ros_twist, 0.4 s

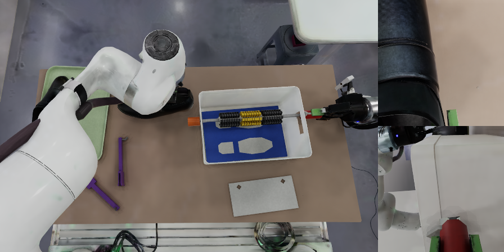R 520 -424 102, -5 100 -1, 0 -1 -100, 29. L 615 49 112, 14 -1 -99, 99 -3 14, 5. Camera 305 3 847, 23 -1 -97, -2 -100 0

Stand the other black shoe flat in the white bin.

right_twist: {linear: {x: 0.000, y: 0.000, z: 0.000}, angular: {x: 0.00, y: 0.00, z: 0.00}}
right_gripper: {position: 0.000}
left_twist: {linear: {x: -0.008, y: 0.010, z: 0.145}, angular: {x: -0.01, y: -0.01, z: -0.73}}
left_gripper: {position: 0.000}
